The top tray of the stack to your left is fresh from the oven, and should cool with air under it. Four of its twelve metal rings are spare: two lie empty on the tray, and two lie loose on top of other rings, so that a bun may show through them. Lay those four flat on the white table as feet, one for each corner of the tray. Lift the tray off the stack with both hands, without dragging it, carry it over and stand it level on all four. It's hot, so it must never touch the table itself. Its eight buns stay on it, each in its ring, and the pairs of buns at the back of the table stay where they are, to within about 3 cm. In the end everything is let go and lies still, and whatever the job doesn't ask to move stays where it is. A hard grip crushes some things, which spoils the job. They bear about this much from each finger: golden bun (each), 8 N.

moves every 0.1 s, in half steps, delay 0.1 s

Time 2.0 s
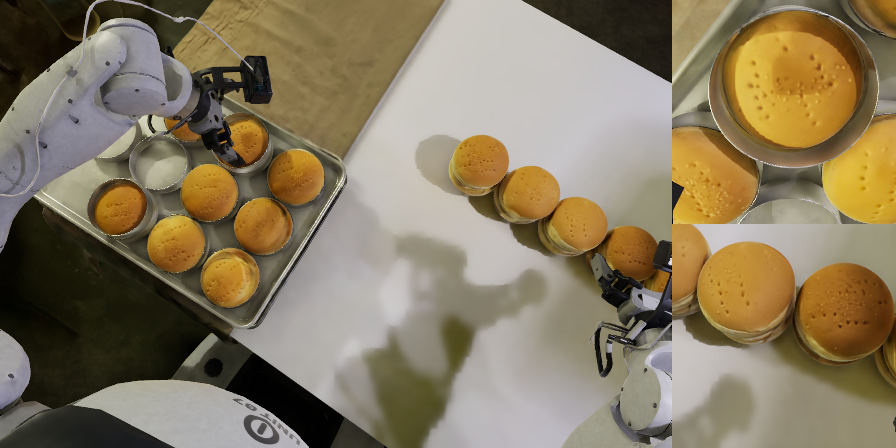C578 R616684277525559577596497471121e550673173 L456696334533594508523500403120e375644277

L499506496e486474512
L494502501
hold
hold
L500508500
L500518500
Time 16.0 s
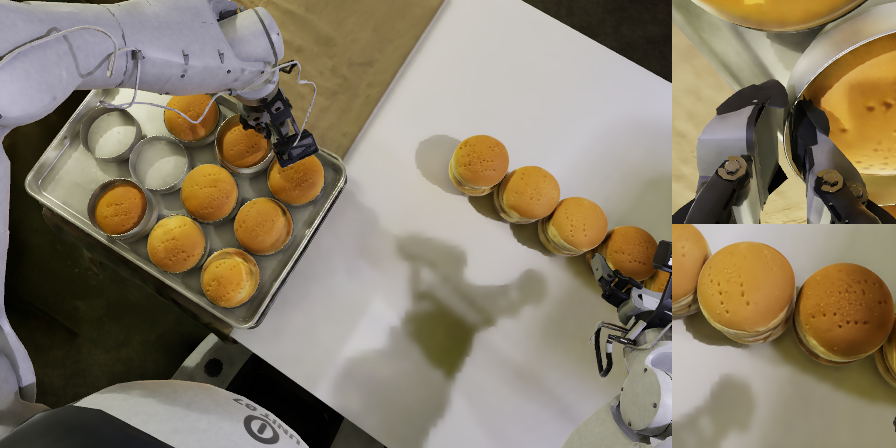C578 R616684277525559577596497471121e550673173 L469708338503600494412500452002e422592303

hold
L499490504
L500482502
L500468500
L500460500
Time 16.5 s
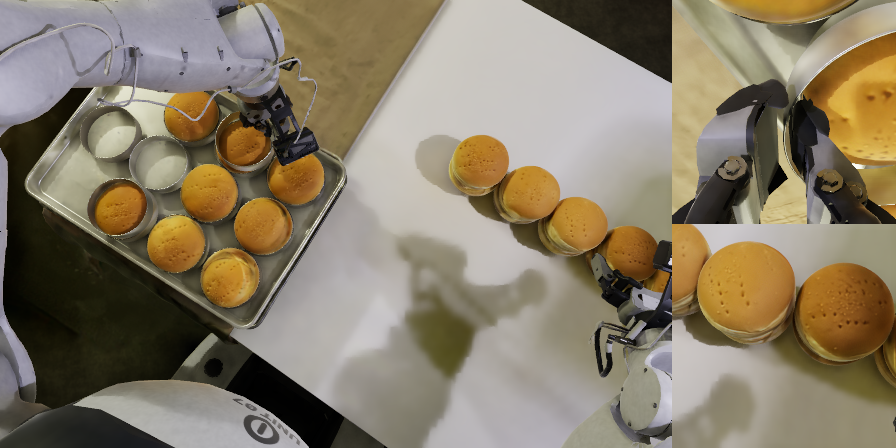C578 R616684277525559577596497471121e550673173 L469704338503600494412500452002e422589303

L500456502e510456488
L500456500e515452486
L498464502
L500472500
L501488496
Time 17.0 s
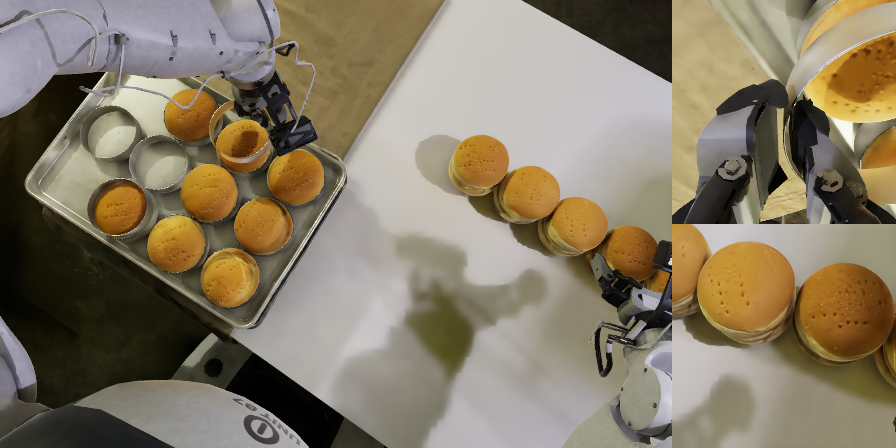C578 R616684277525559577596497471121e550673173 L469695339503600494412500452002e422582301

L500496498e511490496
Le511492496
hold
hold
hold
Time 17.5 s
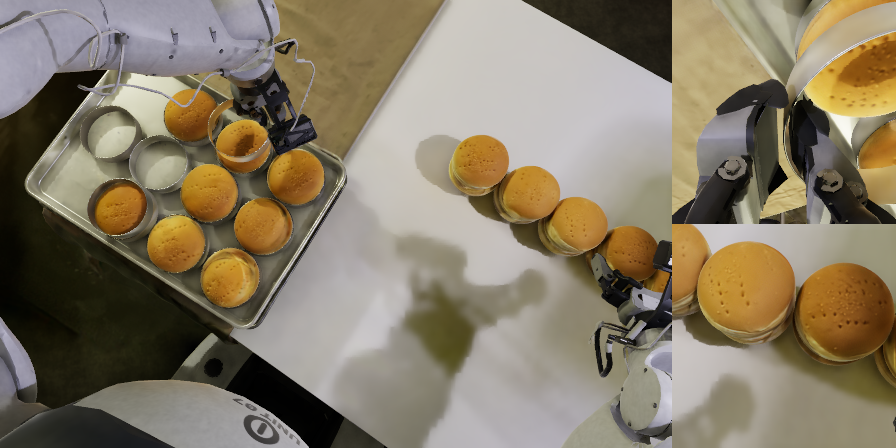C578 R616684277525559577596497471121e550673173 L469694338503600494412500452002e424580300

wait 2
L514500492500496500499
L527502486500494500499
L545504475500492500499
L554506467500490500499e549494488
L561506464500490500499e557494485
L558504469502490502499
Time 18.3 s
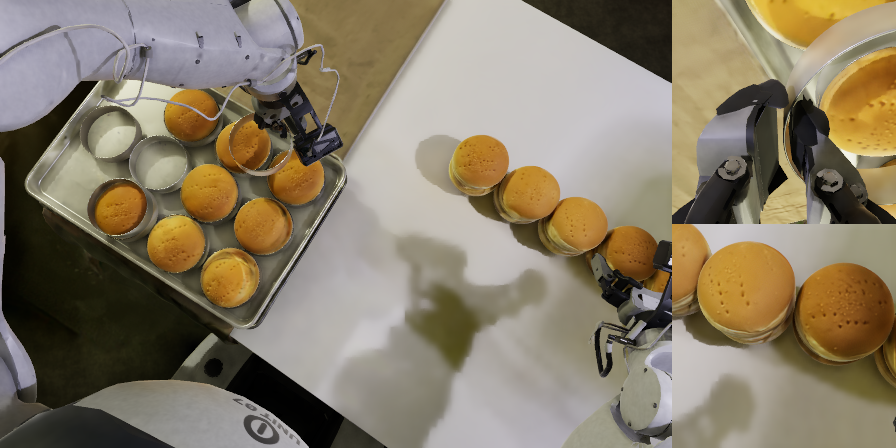C578 R616684277525559577596497471121e550673173 L480695332505600494417500444002e431580298

L558504471500488502499
L562506468500488502499
L562506468502490500499
L563506466502490500499
L562506468500488500499
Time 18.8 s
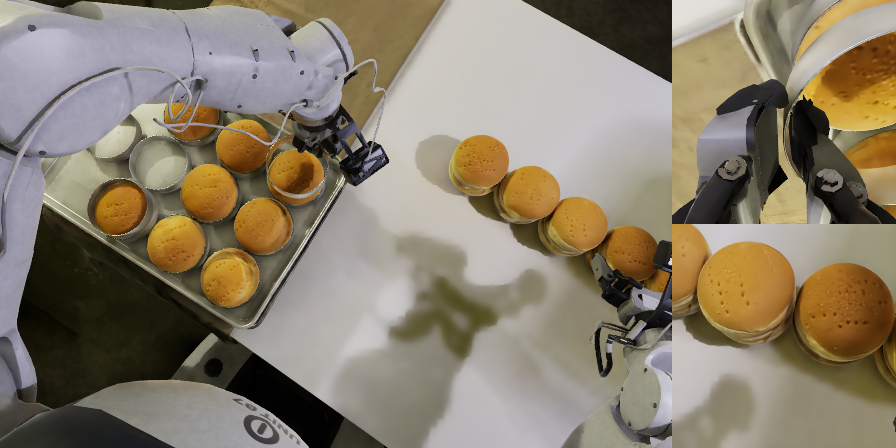C578 R616684277525559577596497471121e550673173 L496696323504600494424500435002e443581295

L562508470500488500499
L562512470502488500499
L562514468502490500499
L562518468500490500499
L562520470500488500499
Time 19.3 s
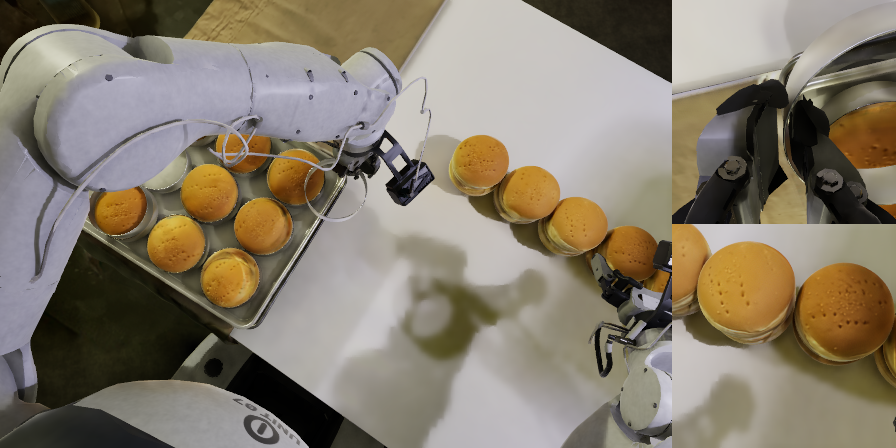C578 R616684277525559577596497471121e550673173 L511699315505600495432500427002e454585290

L560524470500488500499
L560526470502488500499
L558530471502488500499
L558534469500488500499e524560490
L551542472500486500499e520570491
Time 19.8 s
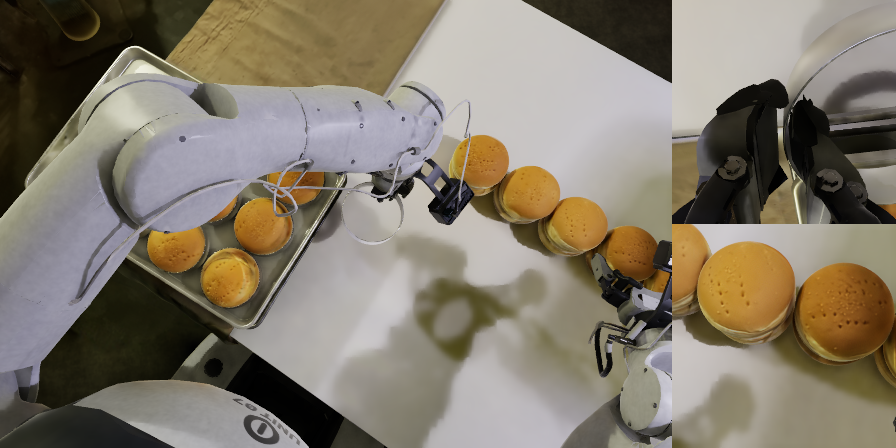C578 R616684277525559577596497471121e550673173 L526705308504600497441500420002e464596284

L552548470498484498499
L543556475498490498499
L534562479498494500499
L520570487
L514574490
